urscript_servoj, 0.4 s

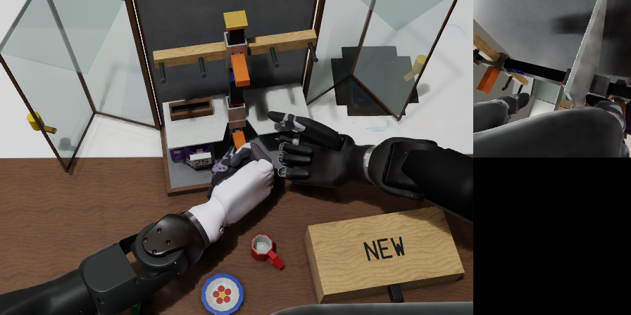R joints -70 -34 90 24 147 13 -3, 533 13 144, 48 78 41, 30 29 -91, 60, tips -26 81 166, -28 160 171, -36 102 114, -47 103 106, -63 105 95. L joints -43 29 -66 3 123 5 -5, 521 49 76, 95 15 -26, 13 -99 -9, 15, tips 15 110 153, 13 153 151, 27 113 100, 43 111 100, 65 111 101. Camera 97 54 858, 46 0 -89, 1 -100 0
servoj([-1.2300, -0.5888, 1.5733, 0.4202, 2.5621, 0.2245, -0.0597]) # right
rq_move(82) # right
set_thumb([-0.026, 0.081, 0.166]) # right
set_index([-0.028, 0.160, 0.171]) # right
set_middle([-0.036, 0.102, 0.114]) # right
set_ring([-0.047, 0.103, 0.106]) # right
set_little([-0.063, 0.105, 0.095]) # right
servoj([-0.7426, 0.5068, -1.1447, 0.0485, 2.1522, 0.0938, -0.0870]) # left
rq_move(209) # left
set_thumb([0.015, 0.110, 0.153]) # left
set_index([0.013, 0.153, 0.151]) # left
set_middle([0.027, 0.113, 0.100]) # left
set_ring([0.043, 0.111, 0.100]) # left
set_little([0.065, 0.111, 0.101]) # left

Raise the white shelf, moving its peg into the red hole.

servoj([-1.2326, -0.5891, 1.5727, 0.4195, 2.5644, 0.2245, -0.0583]) # right
rq_move(68) # right
set_index([-0.028, 0.159, 0.171]) # right
rq_move(244) # left
